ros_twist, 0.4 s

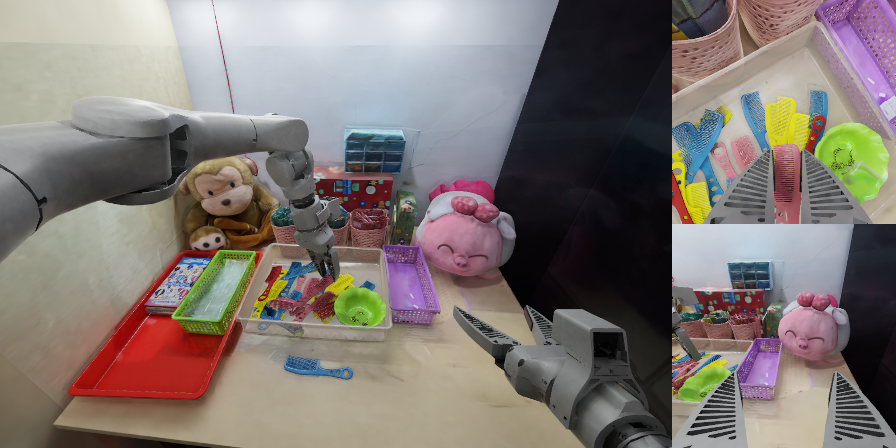R 216 -256 205, 94 1 -35, 1 -100 0, 119. L 445 51 83, 5 -22 -97, -59 -79 15, 35. Base. Camera -116 24 608, 84 1 -54, 1 -100 0

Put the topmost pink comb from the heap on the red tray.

right_twist: {linear: {x: 0.000, y: 0.000, z: 0.000}, angular: {x: 0.00, y: 0.00, z: 0.00}}
right_gripper: {position: 0.119}
left_twist: {linear: {x: -0.004, y: 0.023, z: 0.086}, angular: {x: 0.03, y: -0.02, z: -0.21}}
left_gripper: {position: 0.029}
cmd_vel: {linear: {x: 0.000, y: 0.000}, angular: {z: 0.000}}
